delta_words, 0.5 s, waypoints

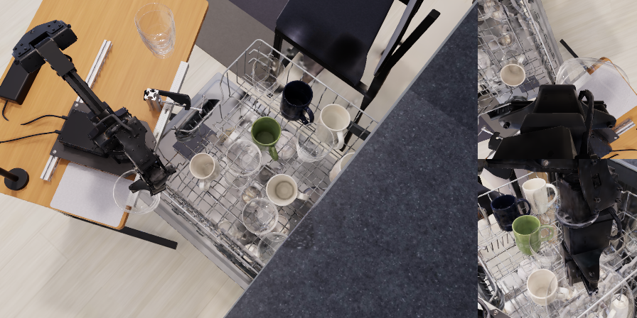R -181 834 212, -8 100 -1, -87 -8 -49, 4. Camera 1118, 0 95 30, 100 0 0

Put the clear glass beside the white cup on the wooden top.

R left 70 down 1 away 13 tipnear 1 ccw 7 close 4
